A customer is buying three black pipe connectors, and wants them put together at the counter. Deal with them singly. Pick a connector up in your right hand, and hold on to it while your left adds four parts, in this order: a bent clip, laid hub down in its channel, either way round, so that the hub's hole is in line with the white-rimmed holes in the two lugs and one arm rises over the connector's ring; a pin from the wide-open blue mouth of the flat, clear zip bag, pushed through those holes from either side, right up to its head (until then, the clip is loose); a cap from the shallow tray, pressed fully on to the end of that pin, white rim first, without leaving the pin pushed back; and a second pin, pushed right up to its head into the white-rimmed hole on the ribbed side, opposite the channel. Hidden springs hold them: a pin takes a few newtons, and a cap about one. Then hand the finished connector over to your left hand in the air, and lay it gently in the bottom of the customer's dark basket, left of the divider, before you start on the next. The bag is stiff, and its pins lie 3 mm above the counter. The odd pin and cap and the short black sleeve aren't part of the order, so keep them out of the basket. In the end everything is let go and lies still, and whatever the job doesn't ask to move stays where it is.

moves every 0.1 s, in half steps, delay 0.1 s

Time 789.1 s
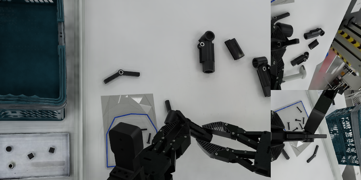C569 R583684286423555532540503592030e655614188 L570674288563539567571436471014e468623189

L498504488
L497506481
L502514476
L508522473
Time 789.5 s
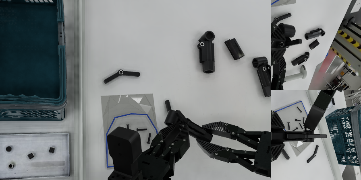C569 R583684286423555532540503592030e655614188 L570675286563539568571436471014e467623187

L509520477
L507514483
L505506495500500500487
L504504499500500500487
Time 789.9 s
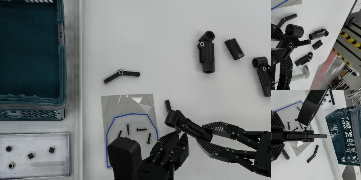C569 R583684286423555532540503592030e655614188 L570678283563539568571436471012e468623185

L505502505498500500492
L507502509
L510500516
L507500519
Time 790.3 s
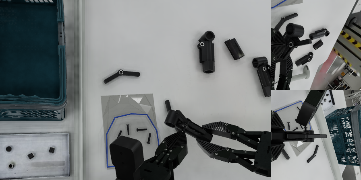C569 R583684286423555532540503592030e655614188 L572678284563539567571436471000e469624186

L507500519
R497500495 L505500521
R497500495 L504498517
R496500497 L500498510
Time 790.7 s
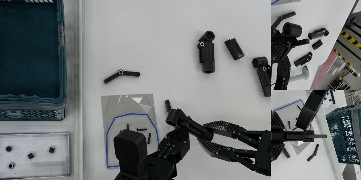C569 R584684286423555532540502591030e655614188 L573678286563540567571436471000e471624188

R497500495 L499498508
R497500495 L499498508
R497500495 L499498506
R497500495 L499498506
R497500495 L499498506
R497500495 L499498506
R497500495 L499498506
R497500495 L499498506
R497500495 L494498499
R497500495 L491498491
R498500498 L484498473
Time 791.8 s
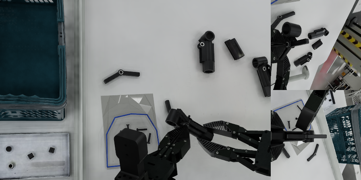C569 R584684286423555532540502592030e655614188 L573678286563539567571436471000e470624188

L480500461
R503498505 L467504465499506506521
R503498505 L457504475500512510521
R501498504505500497490 L419502488501522522518
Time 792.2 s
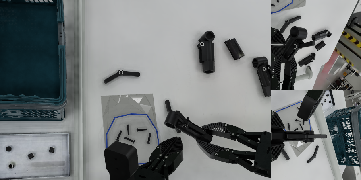C569 R583684285423555531540503592030e655614188 L567679280563541565572437470008e463621185

R499498504507498495490 L386500491501530531508
R489496504523492483490 L360494501505534537500
R479492505538486473490 L361496495502536539500
R466486499549480467490 L351500498502540543500e426416521
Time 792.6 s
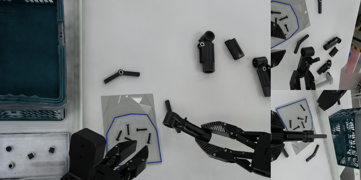C569 R582684286426558535535489593030e656613187 L544680276566556551575454453021e445608189

R464488499556478462490 L340504498503542545500e439420517
R458486498559476460490 L335512508503542547500
R458486496559476460490 L335524508503544549500
R458484498556478462490 L347530511501542547500
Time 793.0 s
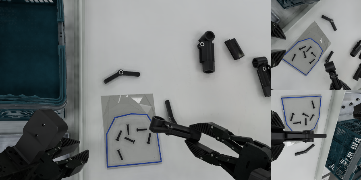C569 R575682287437561549511445583030e658612185 L512683274557576531567479429021e434593193

R458486498557478460490 L355536507499540546500
R458486498556478462490 L377530508500534538500
R458484500556478464490 L394528504499528532500
R467488501543482472490 L439530503499516520500
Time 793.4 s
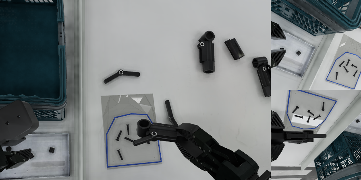C569 R568679286445555564478417552030e657612184 L485689276539590518548497412021e431587198

R476492500529488482490 L477532503499506508500
R493496507516496490490 L500526502
R499498506507500497490 L500520502
R503496509 L500510500e507514497
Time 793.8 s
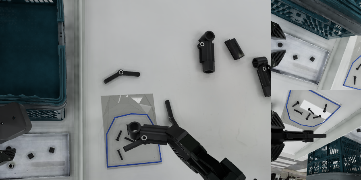C569 R563678285446549568465413535030e656613184 L479695277534593516544500410021e432588200

R505496509 L500506498e505510495
R503496507
R503496507
R503496507
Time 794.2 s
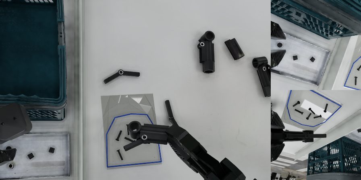C569 R563678286447549569465413534030e655614184 L480696276534593516544500410021e433589199

R503496507
R503496507
R503496507
R501498504
R501498504
R501498504
R501498504
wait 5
L502506500
L502512500
L504522501
L506532501
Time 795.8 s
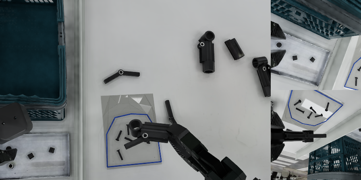C569 R564678286447549569465413534030e655614185 L480697277534593516544500410021e434590200

L506530501
L504524501
L502516502
L502512500
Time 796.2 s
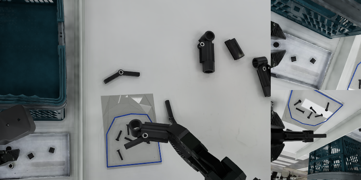C569 R564678286447549569465413534030e655614185 L481702277534593516544499410021e436593201

L502510500
L502508502
L500504500
hold
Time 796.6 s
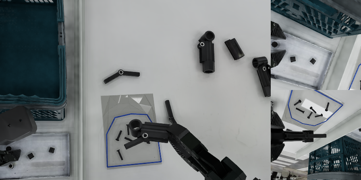C569 R564678286447549569465413534030e655614185 L481704277534593516544499410021e437594201

L500500500502502502479
L498500500502502502479
L498500500500500500486
L498500502500500500490
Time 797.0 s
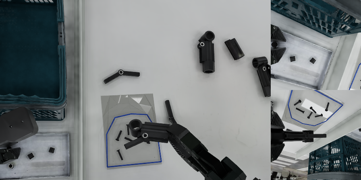C569 R564678286447549569465413534030e655614185 L482704277534593516543500410011e437594201

L498500502500500500490
L498500502500500500490
hold
L498494500
L498488500
L496470501
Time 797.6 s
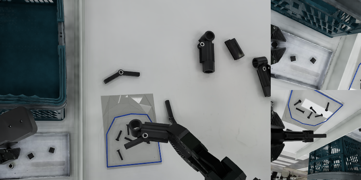C569 R564678286447549569465413534030e655614185 L481704277534593516544499410011e436593201

L495452503
L516444502500502498490
L541446496497504493490
L582442490492506487490
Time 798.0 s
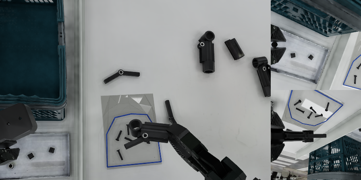C569 R564678286447549569465413534030e655614185 L483696275535593514543497410011e434590201

L607436488488506484490
L635430492485508480490
L640430497485508478490
L644436524485508478490
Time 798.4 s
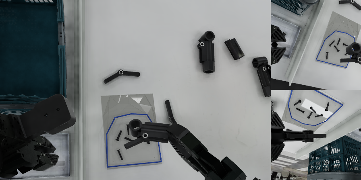C569 R564678286447549569465413534030e655614185 L506684271547588502539482410011e438592207

L645442544483508477490e581540579
L636452565485508478490e596534587
L625464573485506478490
L599474569488504484490
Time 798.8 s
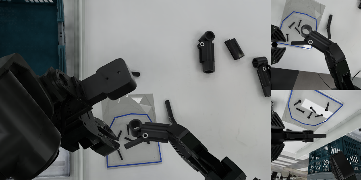C569 R564678286447549569465413534030e655614185 L535674279561578487528464411011e454598221

L582480559490502488490
L550496534495502493490
L524510514
L506518501
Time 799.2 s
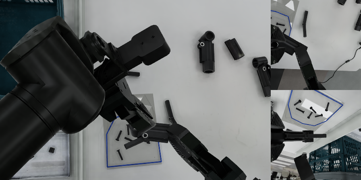C569 R564678286447549569465413534030e655614185 L550671288566572481523457413011e468599232

L507514497
L502508498
L498504500
hold
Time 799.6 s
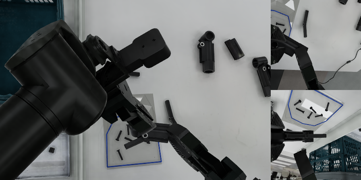C569 R564678286447549569465413534030e655614185 L551673287566572481523456413011e469599232

hold
L498506498
L499508494501500504490
L501510492
L503508492502500502490
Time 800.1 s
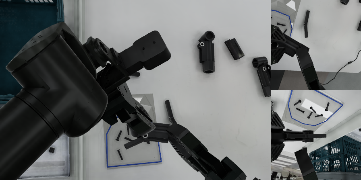C569 R564678286447549569465413534030e655614185 L551674287566573482524457413011e469600232

L503508494
L501506496
hold
hold
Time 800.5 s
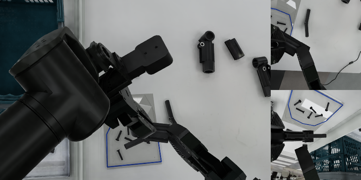C569 R564678286447549569465413534030e655614185 L551675286565574482524458413011e469600231

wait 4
L500502502
hold
L502504498
L507504497
L505504497
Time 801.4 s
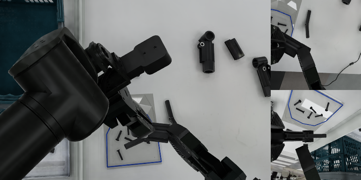C569 R564678286447549569465413534030e655614185 L551675286565574482524458413011e469600231

L504504499
hold
hold
hold
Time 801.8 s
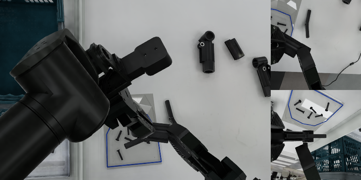C569 R564678286447549569465413534030e655614185 L551676286565574482524458413011e469601231

hold
L502498498
L500494498
L500496498
hold
L500500500
L500502500
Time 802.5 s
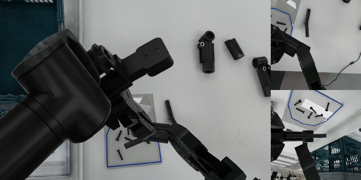C569 R564678286447549569465413534030e655614185 L552676285565574482524458413011e469601231

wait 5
L502500500
L502504500
L502506498
L502506498
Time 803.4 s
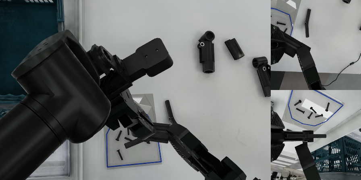C569 R564678286447549569465413534030e655614185 L552676285565574482524458413011e470601231

L502504498
hold
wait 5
L500500498502500500514
L500500500502500500509
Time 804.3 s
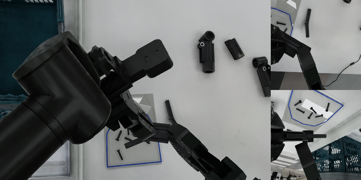C569 R564678286447549569465413534030e655614185 L552677285565574482524458412011e470601231

L496492501500500500507
L487484506
L478470511
L473460516
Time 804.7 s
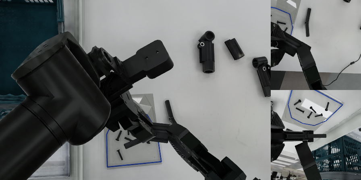C569 R564678286447549569465413534030e655614185 L551676285565574482524458412019e469601230

L482472513512498502500
L491490505524498502500
L500506488544496503538
L501514482564492506538
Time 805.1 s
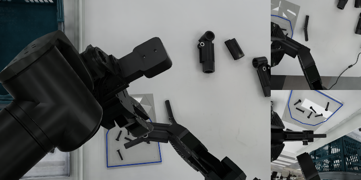C569 R564678286447549569465413534030e655614185 L548672288564577494526471408023e462601226

L505514466570492504529
L508514461572494505512
L506518458572494507500
L509522455570494506500
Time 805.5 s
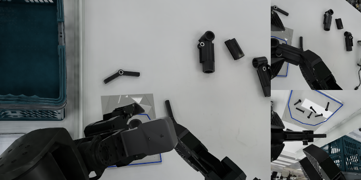C569 R564678286447549569465413534030e655614185 L548674287558570541533525409055e451608205

L509526455570494506500e498528407
L507532455570492506500e516534419
L503536456566492506500
L502538460564492508500
